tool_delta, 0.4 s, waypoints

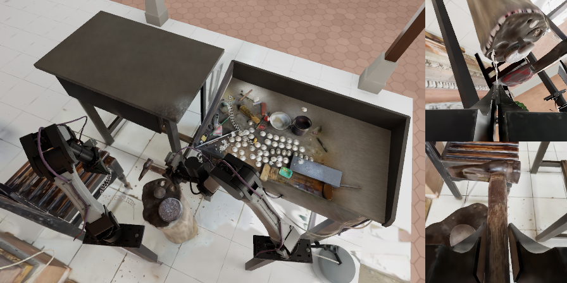R -183 997 445, -91 27 33, 35 1 94, 26. L -430 967 432, 47 88 0, 76 -40 51, 1. Camera 969, 2 85 52, 100 -3 0

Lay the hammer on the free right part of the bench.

R559510398466495510474 L500500500500500500499
